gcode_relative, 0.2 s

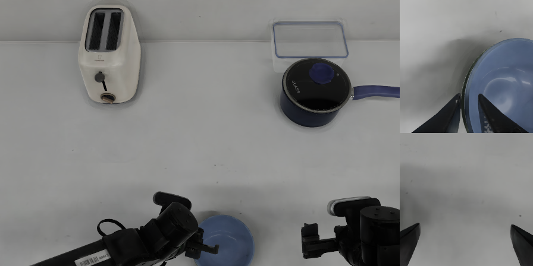R 224 -267 143, 59 16 -79, 15 -98 -8, 87. L 222 -1 74, 35 -40 -85, -32 -90 29, 17. Camera 14 -25 912, 48 1 -88, 1 -100 -1

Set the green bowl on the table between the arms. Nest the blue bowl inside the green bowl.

T1 G91 G1 X0.0 Y0.0 Z0.0 A0.0 B0.0 C0.0 S87.3
T2 G91 G1 X-4.3 Y4.8 Z9.2 A0.0 B0.0 C0.0 S17.6
